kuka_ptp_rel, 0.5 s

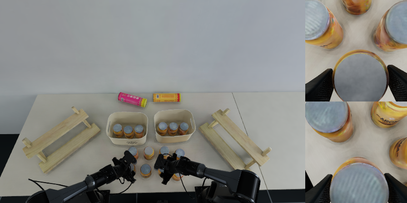R joints 59 78 -35 4 30 -8, 134 -66 100, 16 32 -93, 89 -45 0, 63. L joints -55 65 -23 8 27 -8, 143 128 103, 28 -29 -92, -73 -69 -1, 63. Camera -84 21 1085, 57 -3 -82, -4 -100 1

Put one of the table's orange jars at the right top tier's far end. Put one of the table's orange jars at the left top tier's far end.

R: PTP_REL {A1 0.11, A2 0.32, A3 -0.34, A4 0.17, A5 0.17, A6 -0.16}
R: GRIP(21.8)
L: PTP_REL {A1 0.64, A2 -0.25, A3 0.09, A4 -1.16, A5 0.03, A6 1.44}
L: GRIP(21.8)
